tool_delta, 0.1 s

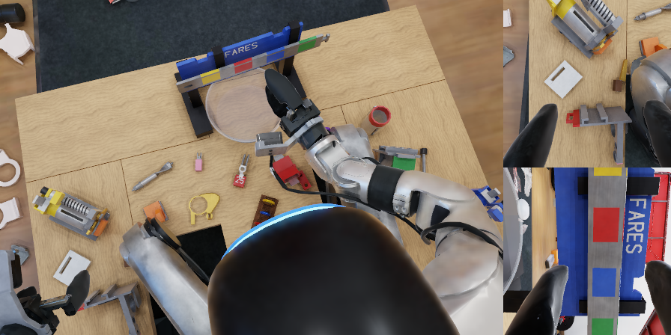R 36 609 288, -57 -1 82, 1 -100 -1, 57. L -291 598 -45, -6 86 50, 97 -7 24, 71. Camera 942, 0 97 22, 100 0 0

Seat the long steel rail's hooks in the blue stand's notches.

R503501501499501500499 L500500500500500500499
